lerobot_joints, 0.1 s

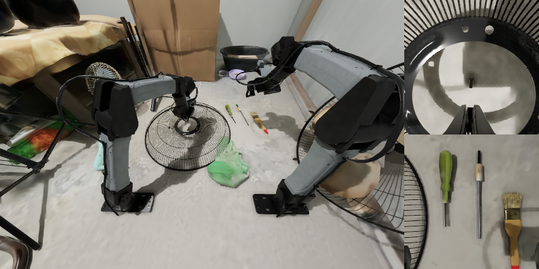R joints 3 105 105 -59 -5 -8, 456 -269 224, 51 11 -86, 22 -98 0, 98. L joints -28 123 107 -64 -2 -7, 406 100 88, 16 -5 -99, -35 -94 -1, 6. Camera -69 -3 548, 62 2 -78, 1 -100 -1
{"right_j1.pos": 2.9, "right_j2.pos": 105.2, "right_j3.pos": 105.1, "right_j4.pos": -59.1, "right_j5.pos": -5.1, "right_j6.pos": -7.9, "right_grip.pos": 100, "left_j1.pos": -27.9, "left_j2.pos": 123.1, "left_j3.pos": 106.8, "left_j4.pos": -63.9, "left_j5.pos": -1.6, "left_j6.pos": -7.4, "left_grip.pos": 6}

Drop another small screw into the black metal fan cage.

{"right_j1.pos": 2.9, "right_j2.pos": 105.2, "right_j3.pos": 105.1, "right_j4.pos": -59.1, "right_j5.pos": -5.1, "right_j6.pos": -7.9, "right_grip.pos": 100, "left_j1.pos": -28.3, "left_j2.pos": 123.2, "left_j3.pos": 105.9, "left_j4.pos": -62.6, "left_j5.pos": -1.5, "left_j6.pos": -7.8, "left_grip.pos": 2}
